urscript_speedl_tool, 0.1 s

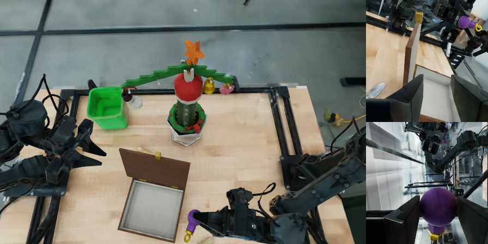R 40 560 2, -98 -9 17, -10 99 -8, 35. L -218 582 149, 93 25 -29, -17 -42 -89, 25. Camera 843, 1 91 41, 100 -1 0

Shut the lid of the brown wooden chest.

speedl(in_tool([0.000, 0.000, 0.000, 0.00, 0.00, 0.00]), a=5) # right
rq_move(164) # right
speedl(in_tool([-0.035, -0.077, -0.033, 0.18, 0.22, 0.88]), a=5) # left
rq_move(176) # left
